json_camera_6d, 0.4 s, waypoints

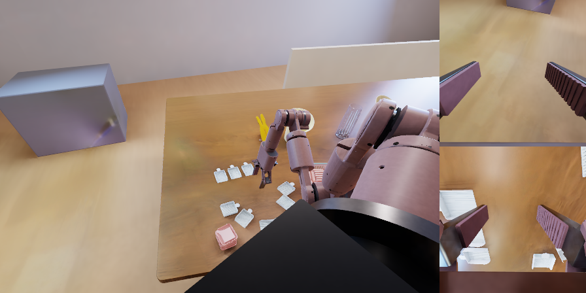R 168 147 911, -10 74 67, 27 67 -69, 66. L -694 445 589, -44 10 89, 81 -38 44, 81. Base. Head -37 41. Camera 753, 0 -75 -66
{"right": {"position": [0.168, 0.147, 0.911], "rotation": [0.957, -0.113, 0.268, 0.273, 0.668, -0.692], "gripper": 0.066}, "left": {"position": [-0.694, 0.445, 0.589], "rotation": [-0.385, -0.919, -0.081, 0.812, -0.379, 0.444], "gripper": 0.081}, "base": [0.000, 0.000, 0.000], "head": [-0.648, 0.720]}

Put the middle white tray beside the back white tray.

{"right": {"position": [0.212, 0.173, 0.884], "rotation": [0.968, 0.215, -0.131, -0.241, 0.644, -0.726], "gripper": 0.067}, "left": {"position": [-0.694, 0.445, 0.589], "rotation": [-0.385, -0.919, -0.081, 0.812, -0.379, 0.444], "gripper": 0.081}, "base": [0.000, 0.000, 0.000], "head": [-0.646, 0.720]}
